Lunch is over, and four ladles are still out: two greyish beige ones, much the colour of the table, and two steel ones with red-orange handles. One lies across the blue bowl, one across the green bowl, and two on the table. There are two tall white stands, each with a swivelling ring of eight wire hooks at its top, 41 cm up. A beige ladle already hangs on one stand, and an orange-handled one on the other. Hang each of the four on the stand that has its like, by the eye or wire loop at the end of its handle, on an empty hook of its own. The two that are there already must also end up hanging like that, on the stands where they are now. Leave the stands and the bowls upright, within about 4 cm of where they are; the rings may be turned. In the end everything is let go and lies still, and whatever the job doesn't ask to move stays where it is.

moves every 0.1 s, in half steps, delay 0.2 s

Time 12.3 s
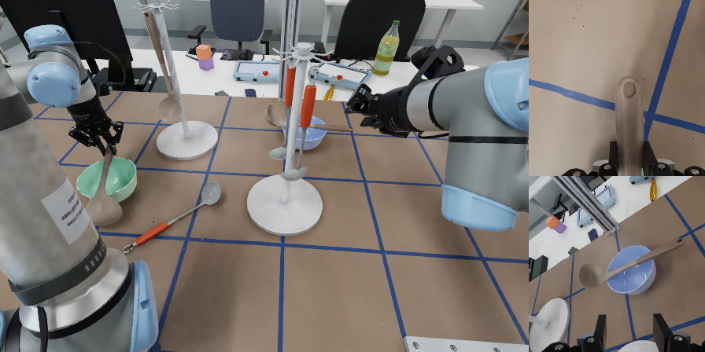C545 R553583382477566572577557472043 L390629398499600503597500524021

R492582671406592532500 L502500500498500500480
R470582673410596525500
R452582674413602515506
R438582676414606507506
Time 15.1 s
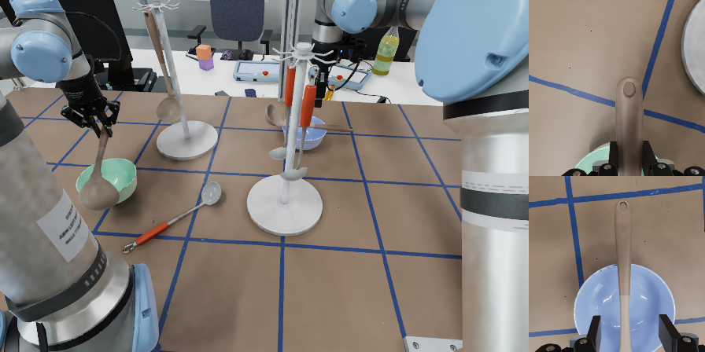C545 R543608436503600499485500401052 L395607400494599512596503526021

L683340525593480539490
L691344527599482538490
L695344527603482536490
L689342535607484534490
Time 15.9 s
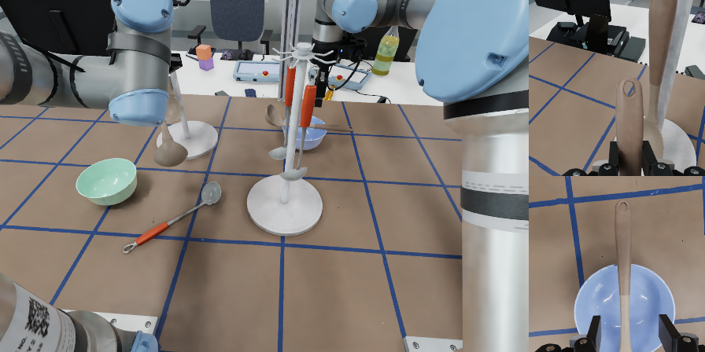C545 R543607436503600499485500401052 L437569409461554574590505543021

L535438559547496514490
L513466541527498508490
L504482526514498505490
L501492516508500503490
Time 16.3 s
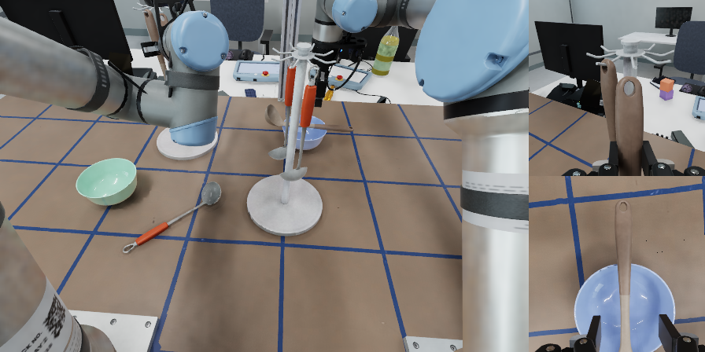C545 R543607436503600499485500401052 L445558417456529585589500546021

L501496508
L500498504
L500500504
hold
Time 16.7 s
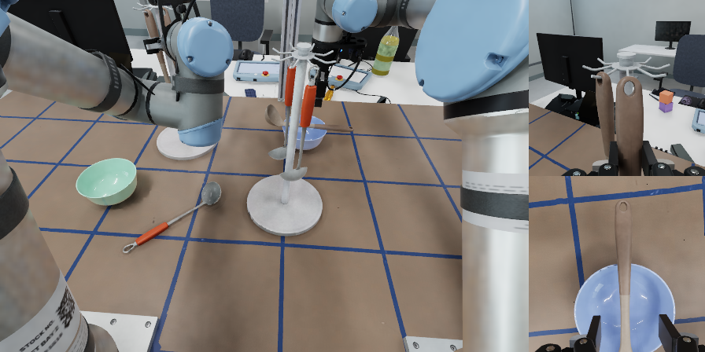C545 R543607436503600499485500401052 L445557419456526586589500546021

hold
hold
hold
hold
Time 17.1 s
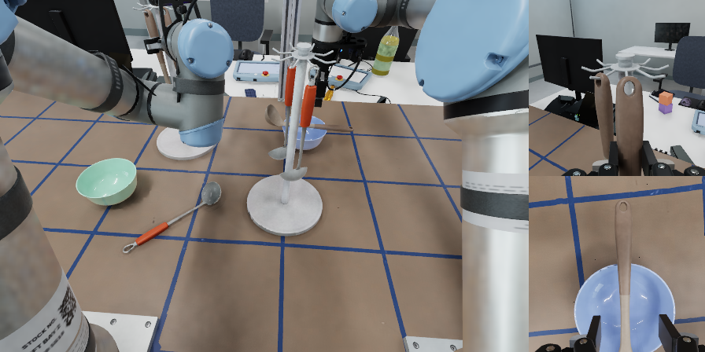C545 R543607436503600499485500401052 L445557419456526586589500546021

hold
L498500506494498496490
L497498514487496493490
L494498523487496493490
L490500527487496493490
L488502529492498495490
L486506529
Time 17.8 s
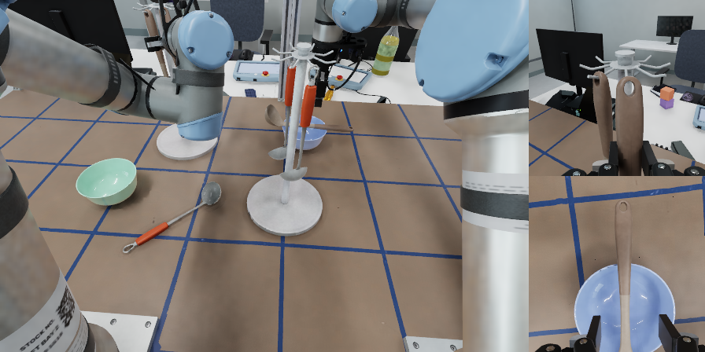C545 R543607436503600499485500401052 L445557421455531584588500547021

L486506529
L484510529500500500490
L484512529504500502490
L484514529506500504490
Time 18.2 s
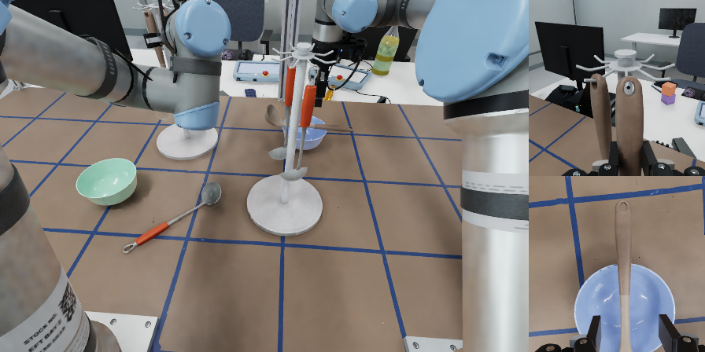C545 R543607436503600499485500401052 L443558424455533583588500547021

L484514529508500505490
L484516529508500505490
L488512521506500504490
L493508515
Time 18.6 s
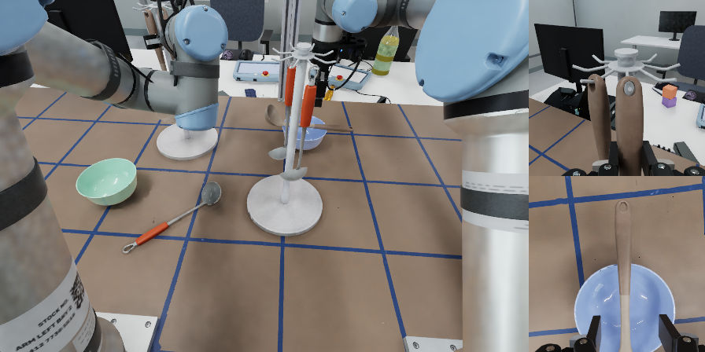C545 R543607436503600499485500401052 L441559428455531584588500547021

L497504508
L498504504
hold
hold
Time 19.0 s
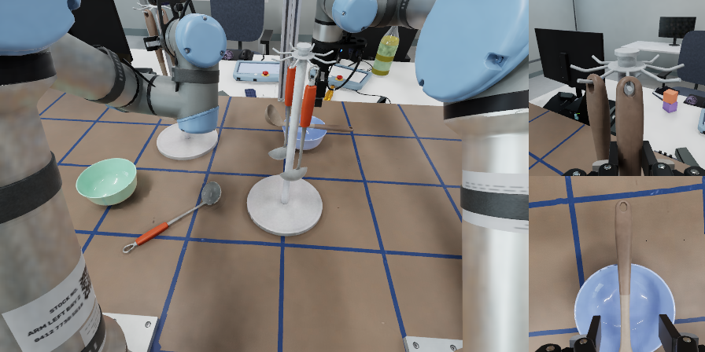C545 R543607436503600499485500401052 L440560430454528584588500547021

hold
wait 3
L496500498500504500490
L492498495500508500490
L487498493500520500490
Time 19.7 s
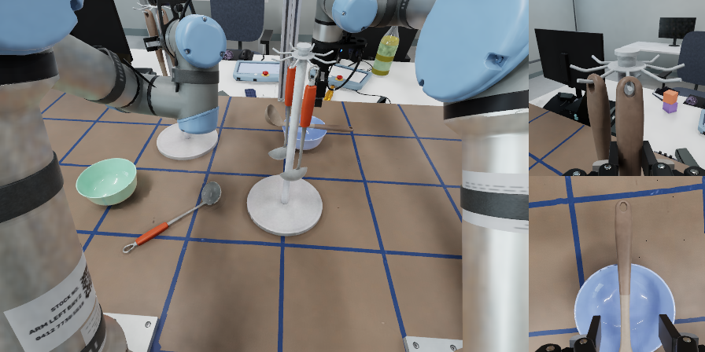C545 R543607436503600499485500401052 L440561430455528585588500547021

L483496491500530500490
L479496490500544500490
L475496490500556500490
L473496490500564500490
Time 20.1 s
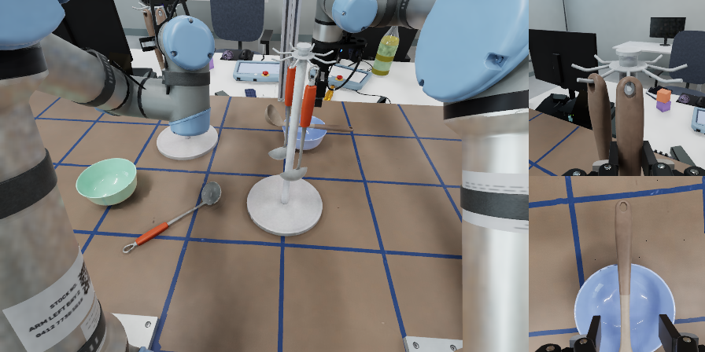C545 R543607436503600499485500401052 L439561430463528588592500539021

L471496490500570500490
L471496490502572500490
L471496492502572500490
L473496494502568500490
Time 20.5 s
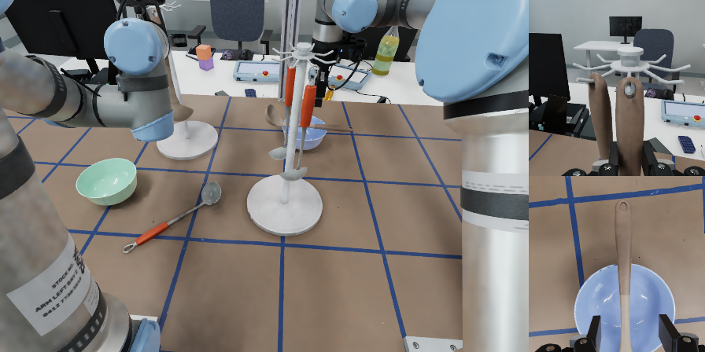C545 R543607436503600499485500401052 L435561429484529594599500517021

L476496496502562500490
L480496496502550500490
L484496495502538500490
L492496495502524500490
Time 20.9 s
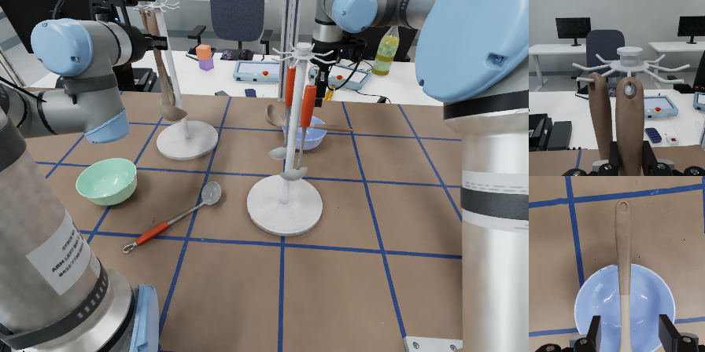C545 R543607436503600499485500401052 L432561429514528595599500485021

L500496496502514500490
L502498498500508500490
hold
hold
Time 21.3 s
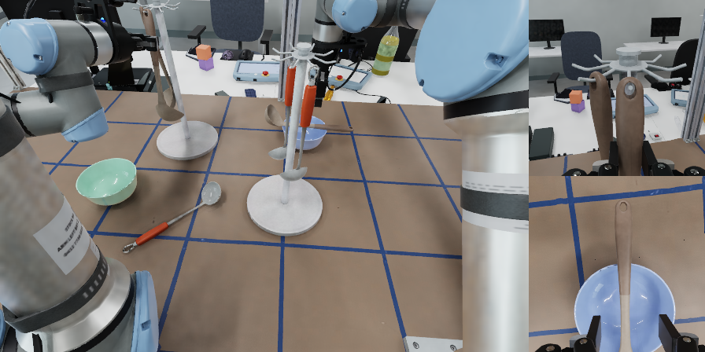C545 R543607436503600499485500401052 L431561429524528593597500476021

hold
hold
hold
L500496500
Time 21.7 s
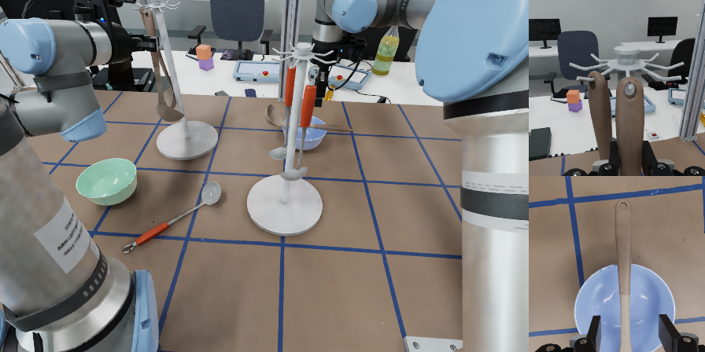C545 R543607436503600499485500401052 L431561429525528593597499475021

L500496498
hold
hold
hold
hold
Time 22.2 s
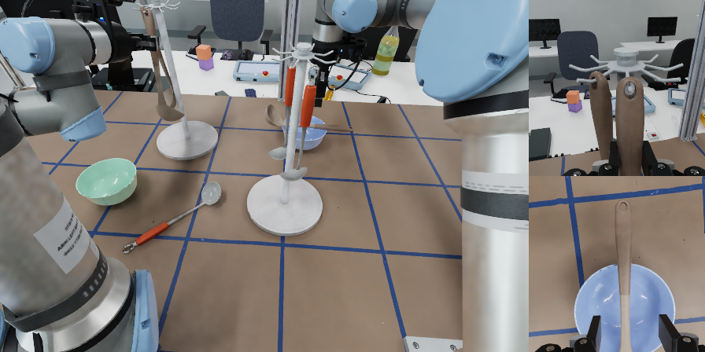C545 R543607436503600499485500401052 L431560429525528593597500475021

hold
hold
R510512499 L500502500500500500514
R522522496 L500500500500500500509
R548552494 L497496484500500500509
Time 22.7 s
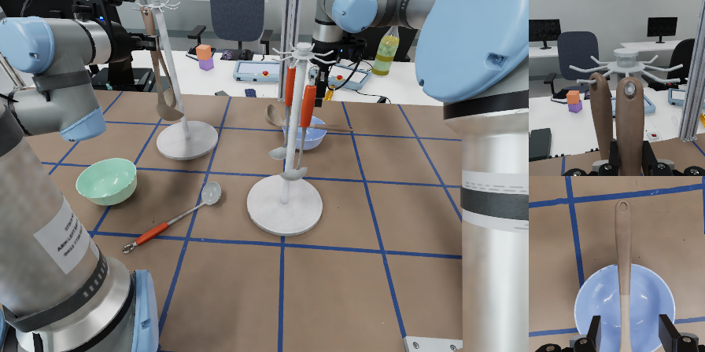C545 R543607436503600499485500401052 L431560428525528593597500475021

R573576490 L491492469500500500509
R585590489 L484490423493496493509
R593600489 L479490383485494483500
R573596490 L483516363465484463500
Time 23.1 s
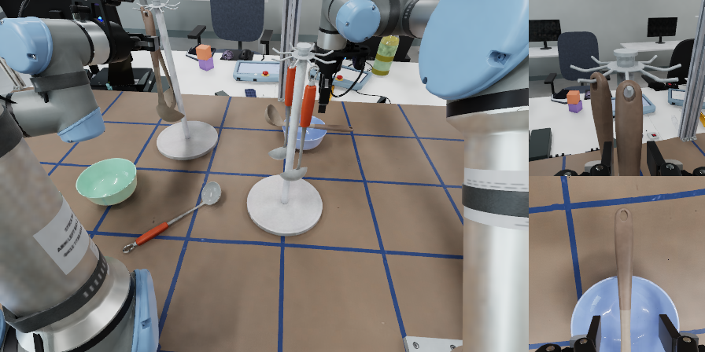C545 R549615435503600499485499401052 L430560426524528593597499475030

R554586492 L492544354447474444500
R532568495 L505572365434462429500
R518552497 L514594376426452422500
R508534499500498500460 L519606388421444420506
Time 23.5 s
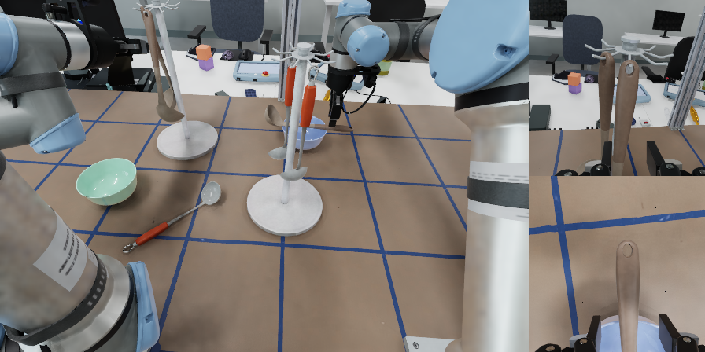C545 R558626434503600499485500401052 L428562410523538589597480483031

R504518500500498500460 L522612394421438420506
R502510500500498500460 L524614398422430422508
R500504500 L524614400422426426508
R500502500500500500460 L524614400422420432506
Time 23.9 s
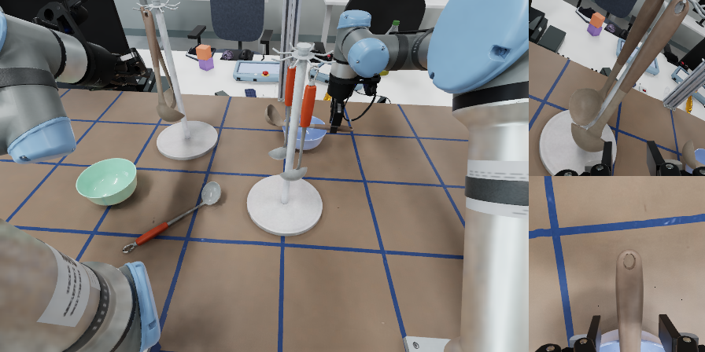C545 R559630433503600499486500401047 L430573398520556580587452512033

R500500500500500500474 L524612400423414436505
R500500500500500500479 L524612400425410442505
R500500500500500500479 L524612400426404448505
R500500500500500500479 L522610402428400454505
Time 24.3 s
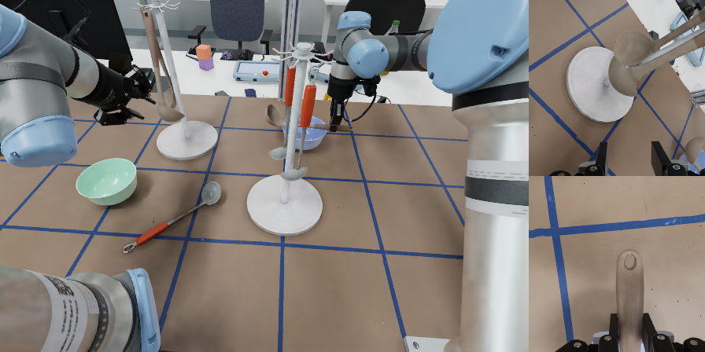C545 R559630433503600499486500401021 L433588385516577562554441560041

L522608402429398460500
L522608402431394467505
L522608402434392473500
L522608402434388481505
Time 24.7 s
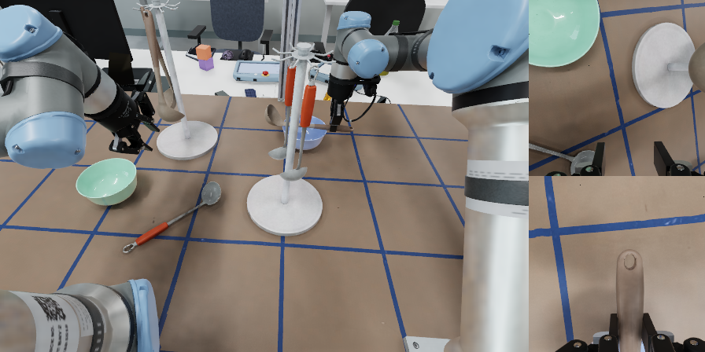C545 R559630433503600499486500401021 L436602373511590542512457590045

L522608404437386487505
L521598412443394493500
L520590418450402498500
L515572435460420501500
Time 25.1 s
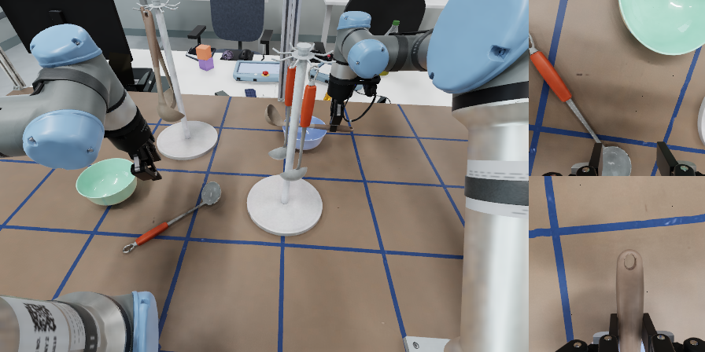C545 R559630433503600499486500401021 L439615362505598519466484593050

L512558447468436505500
L507538463478458504500
L504524478486474503500
L503512488492486501500
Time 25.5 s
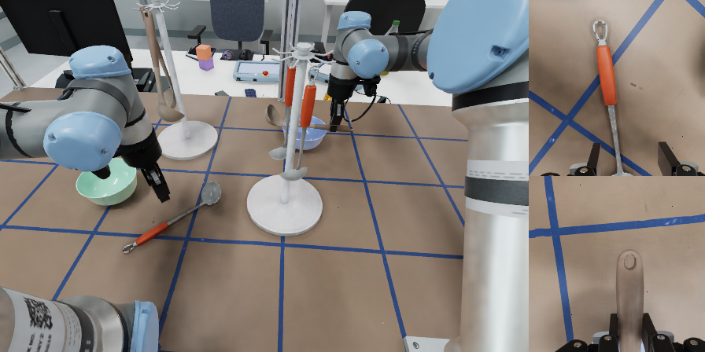C545 R559630433503600499486500401021 L441623355501600505440497580050

L502506494496492500500
hold
hold
hold
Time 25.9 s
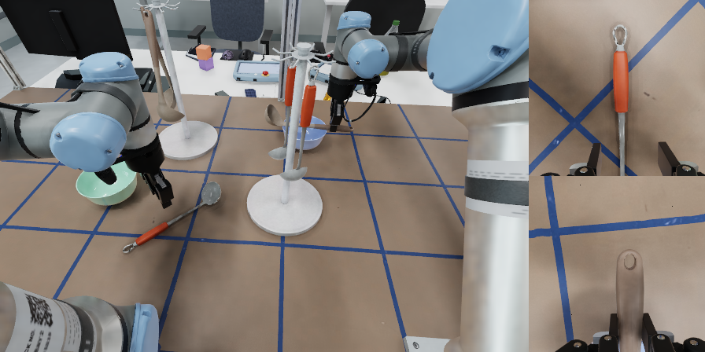C545 R559630433503600499486500401021 L441625352500600500433500574050

hold
hold
R500484500
R500466500
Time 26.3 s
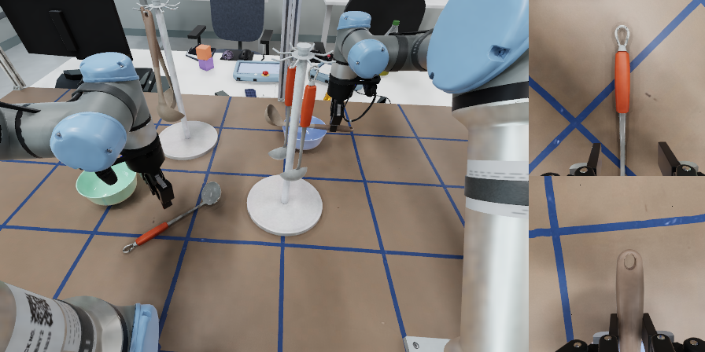C545 R559630433503600499486500401021 L441625352500600500432500574050

R494418502500494502490
R487370507502488506490
R453342514507462515490
R423328520512438525490
R394346527519414533490
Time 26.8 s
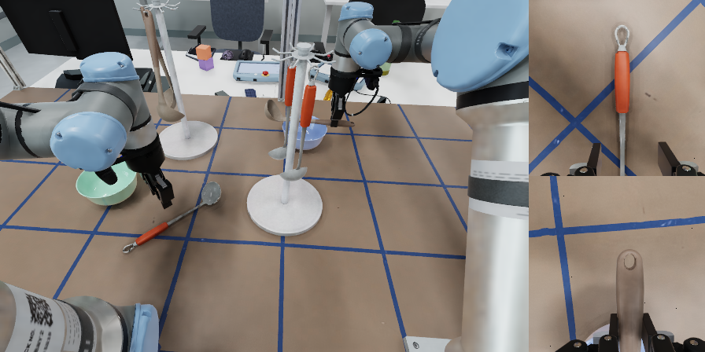C545 R558621434502600499489499401021 L441625352500600500433500574050

R374368530523396538490
R362390531531386540490
R356406532537382539490
R356414530545382539490
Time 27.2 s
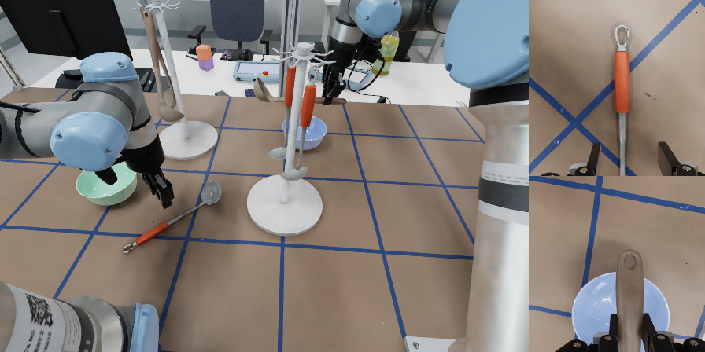C545 R545604437487599504525507403021 L441625352500600500433500574050

R356418530551382538490
R358420525557384536490
R359420521563386533490
R363422513569390531490
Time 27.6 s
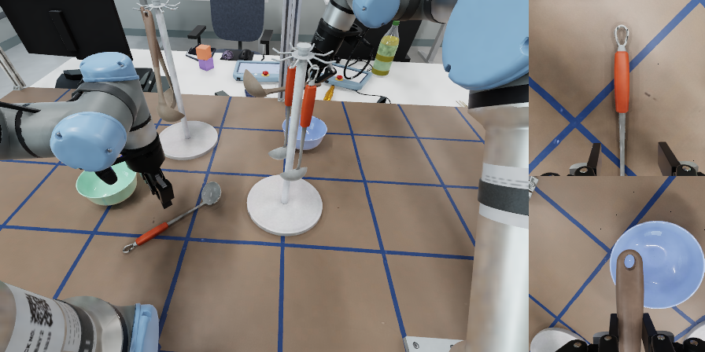C545 R528594440467594510564530430021 L441625352500600500433500574050

R366424507573392530490
R369424498578396528490
R373422492584400527490
R376422486590404525490
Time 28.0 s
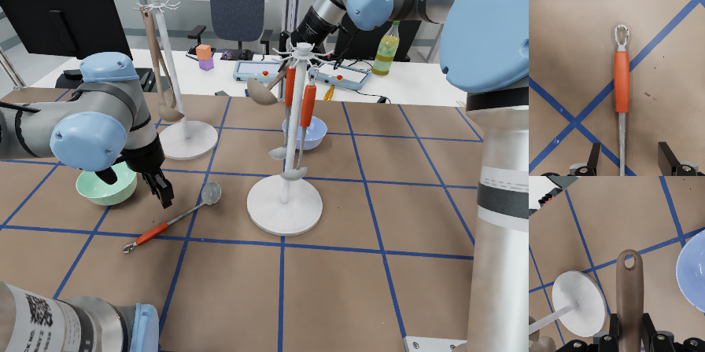C545 R511586442449584516581554476021 L441625352500600500433500574050

R380422480594408525490
R383422471600412522490
R387422465602416522490
R387422461608422519490
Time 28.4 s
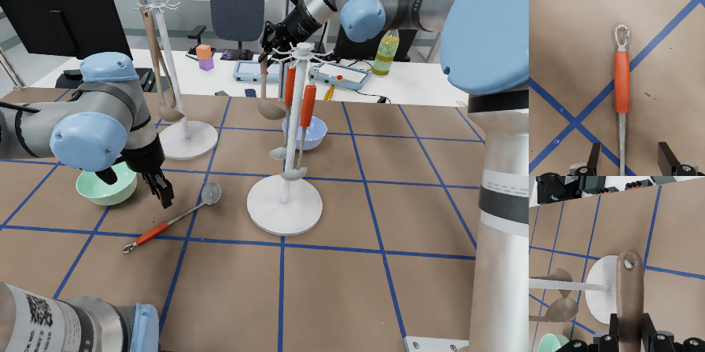C545 R497578441433571521573561530021 L441625352500600500433500574050

R386420459610428519490
R377418462616436521490
R367418463618442523490
R361426473606454524490
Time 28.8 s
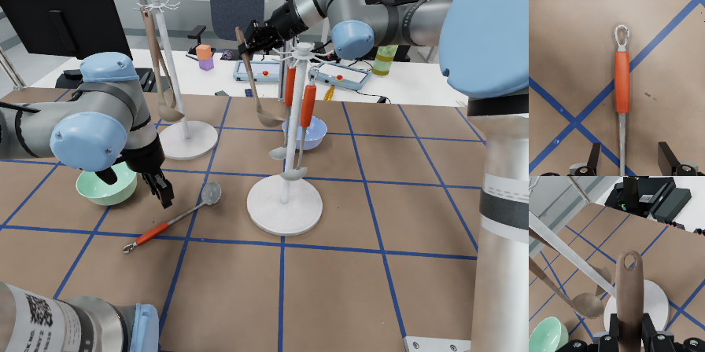C545 R483568437420554525552542575021 L441625352500600500433500574050

R358432481594464525490
R381448491568476521490
R404460500545484516490
R436476501527492512490
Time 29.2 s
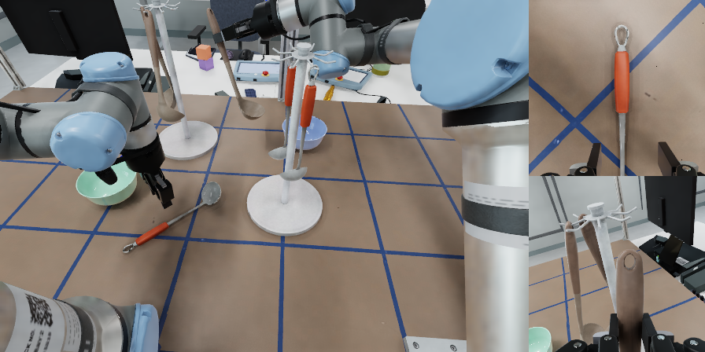C545 R466560434410534529533509594021 L441625352500600500433500574050

R460484501515496507490
R478490500506498504490
R490494499
R494496500
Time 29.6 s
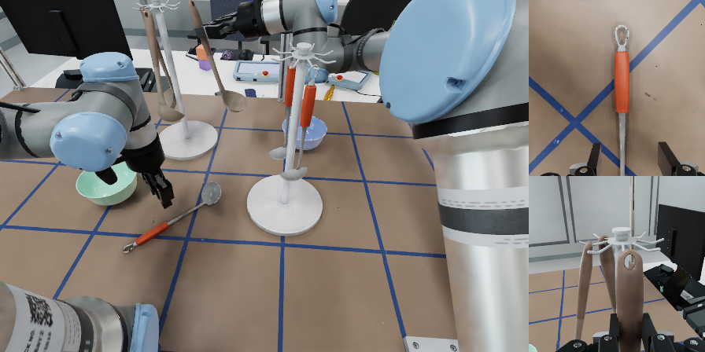C545 R459557434408526529530500595021 L441625352500600500433500574050

hold
hold
hold
hold
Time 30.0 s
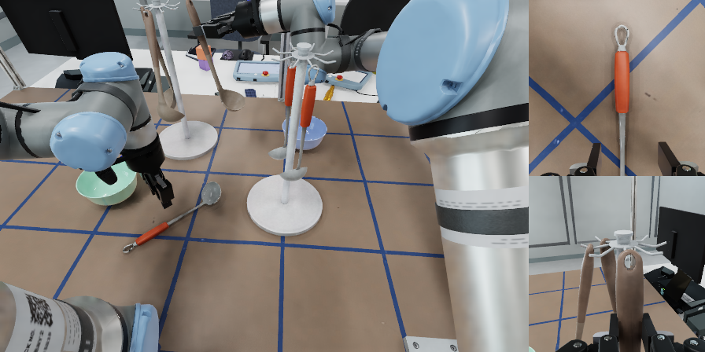C545 R458557435408526528530500596021 L441625352500600500433500574050

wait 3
R490504503502500504490
R481508508502500506490
R471510510503500510490
R465512513503500512490
R463512513503500512490
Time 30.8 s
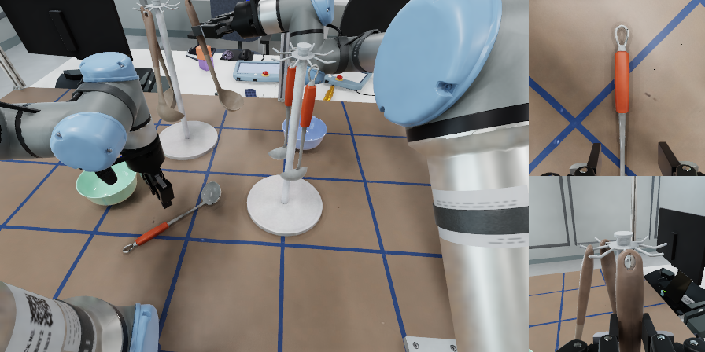C545 R457557435407525529530500596021 L441625352500600500433500574050

R463512511503500512490
R463512509505500510490
R465512509505500510490
R465512509505500512490
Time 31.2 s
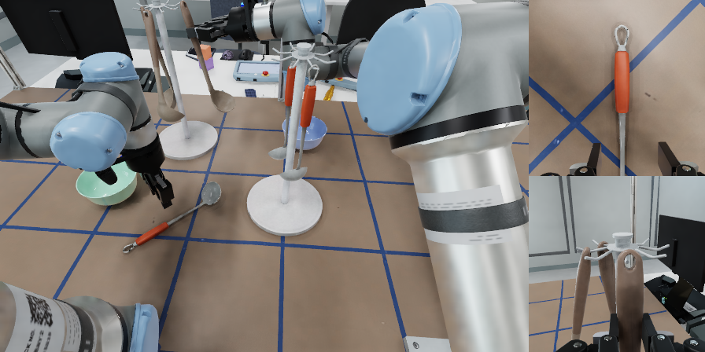C545 R453559437406520529530500596021 L441625352500600500433500574050

R465512509505500514490
R463512511506500522490
R463512511508500525490
R465512511508500529490
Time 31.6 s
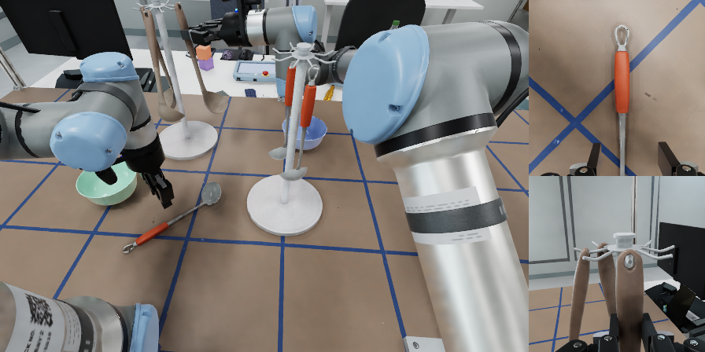C545 R449560438406515529530500596021 L441625352500600500433500574050

R467510509508500529490
R476508504508500521490
R484506501505500516490
R490504501503500508490
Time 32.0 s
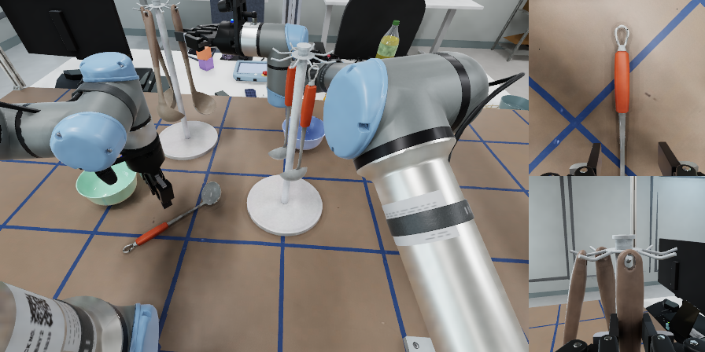C545 R444561439405502530530500595021 L441625352500600500433500574050

R496502500
hold
hold
hold
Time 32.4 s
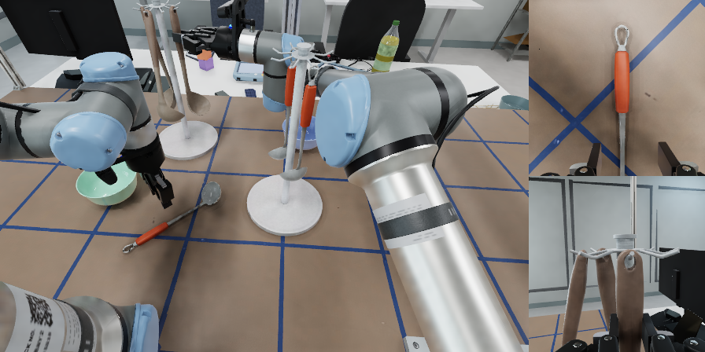C545 R443562439405499530530500595021 L441625352500600500433500574050

hold
hold
R500500500500500500515 L494510494
R500500500500500500515 L489522487
R519500492500500500515 L472552470
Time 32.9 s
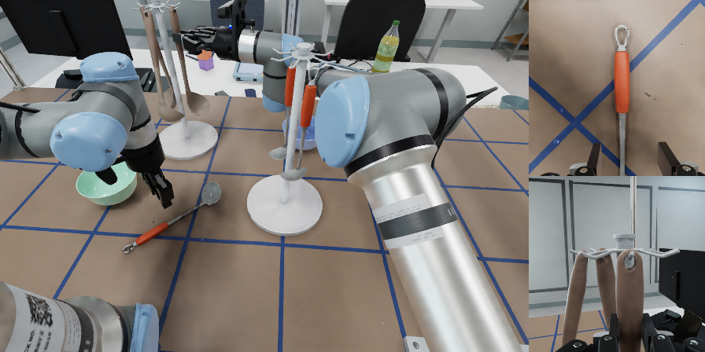C545 R443562439405498530530500595021 L441625352500600500433500574050

R539500487500500500515 L458580455
R576500476500500500515 L452598448
R610496465 L449608444
R610496465 L460600457
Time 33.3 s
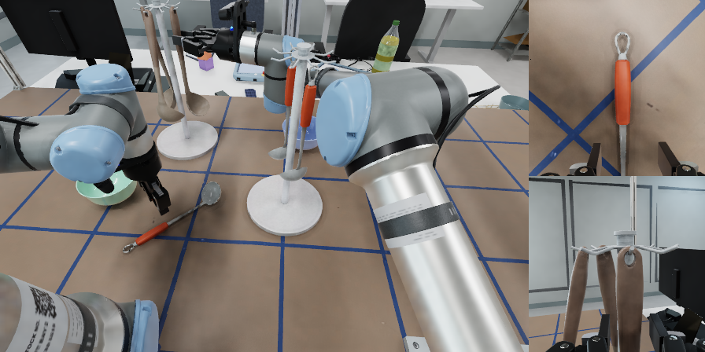C545 R446563439405499530530500595036 L437632349500600500433500574050

R600496468 L473590468
R570496476 L484570481
R543496485 L493552489
R523496492 L496532494500502500460
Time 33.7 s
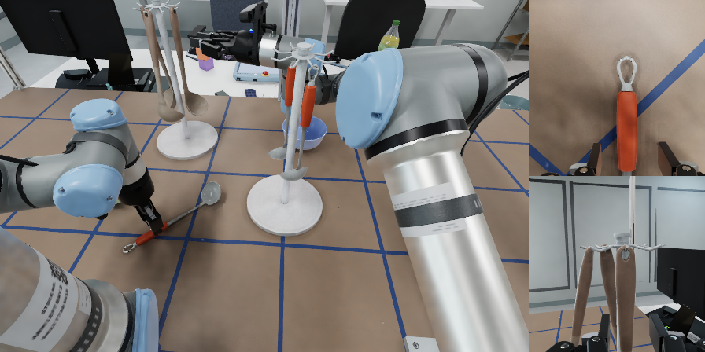C545 R458563435405499530530500595036 L433644344500600500433500574050

R512496495 L498518496500502500460
R506496498 L500508498500502500460
R504494498
R502496498 L500502500500500500461
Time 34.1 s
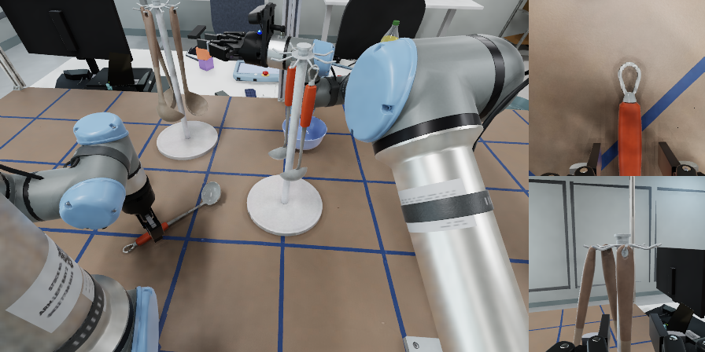C545 R461563434405499530530500595036 L432647343500600500433500574040

R502496500 L500502500500500500475
L500502500500500500485
L500502498500500500486
L500500498500500500486
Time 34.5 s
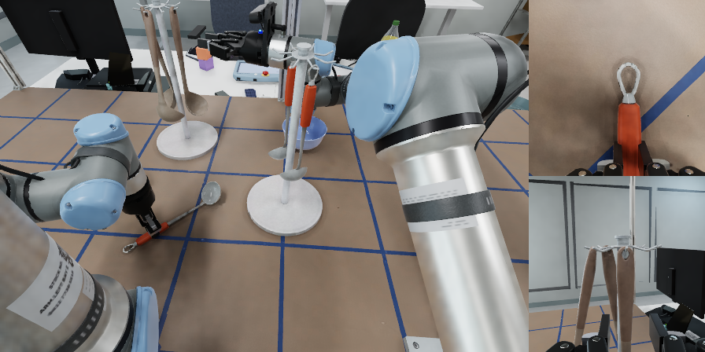C545 R461562434405498530530500595036 L432648344500600500433500574015

L500500498498500500486
hold
L500484498
L500466498
L506416498502506500490
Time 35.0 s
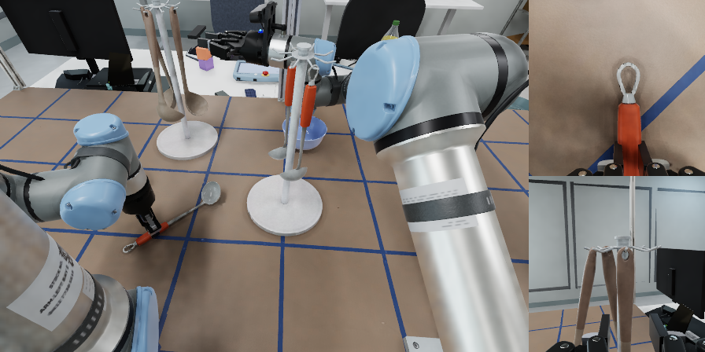C545 R461562434405498530530500595036 L432648343500600500433500574014

L512372499506512498490
L536340495518540495490
L557320491527564492490
L577332488539588491490
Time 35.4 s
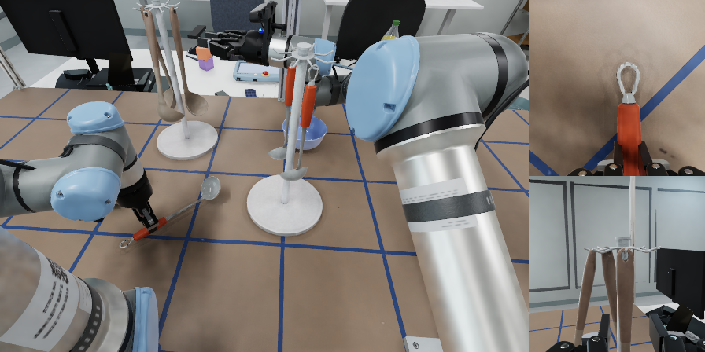C545 R461562434405498530530500595036 L433640343500600500435500576014

L591348485548604492490
L599368482554612498490
L603384482558616501490
L605394480563616509490
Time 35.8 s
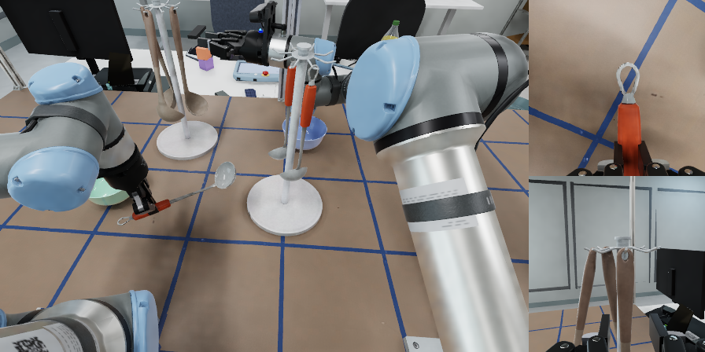C545 R461562434405498530530500595036 L442617342508598516468487594014

L605400480565616515490
L607402479568614521490
L607402481572610526490
L607402481575606532490
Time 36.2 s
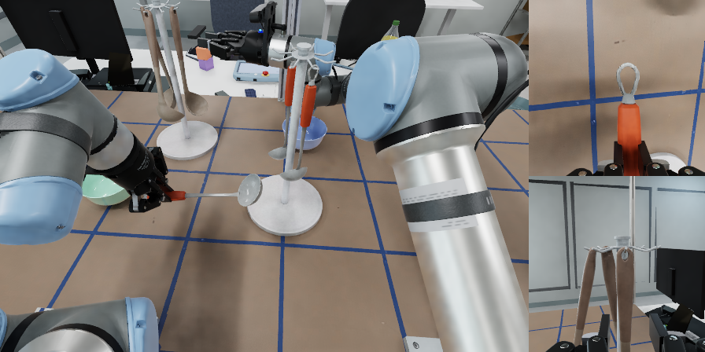C545 R461562434405498530530500595036 L455605340517592535515462591014

L607402481577604536490
L605400480580600542490
L605400480582596546490
L605400480584590549490
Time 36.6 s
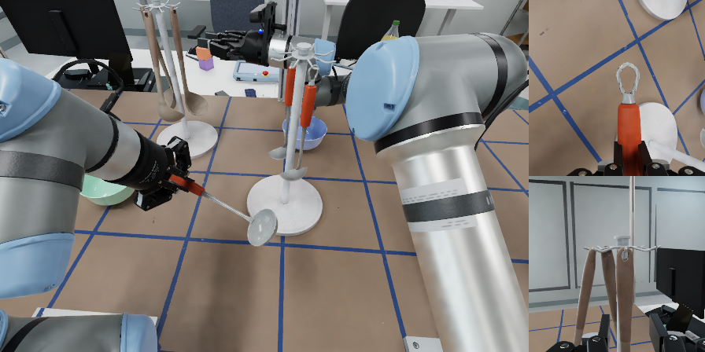C545 R461562434405498530530500595036 L468593338526581553557443559014

L605398482587586553490
L607398485589580559490
L609398487591574561490
L614398497593568565490
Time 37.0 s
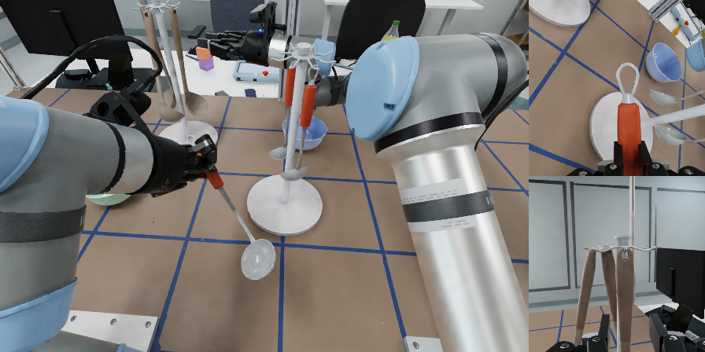C545 R461562434405498530530500595036 L480581336533565568583446512014

L617396503598562566490
L616400523593550559490
L613406539589540553490
L590428545567526535490
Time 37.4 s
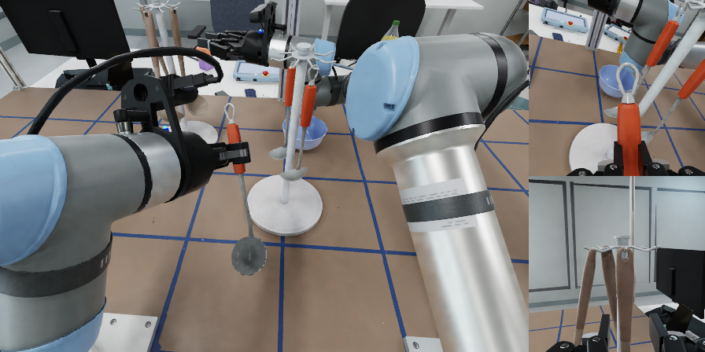C545 R461562434405498530530500595036 L494569337539546580592474470014

L570450547548516522490
L545470535529508512490
L526482522516504505490
L513490513508502501490
